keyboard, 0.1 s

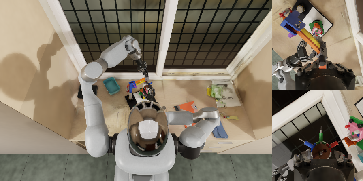R 66 1105 688, -32 -3 95, -51 85 -15, 76. L 65 973 709, 42 89 -19, 43 -1 90, 20. Camera 1309, -2 86 50, 100 2 0

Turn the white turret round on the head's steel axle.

R> a1 L> x20
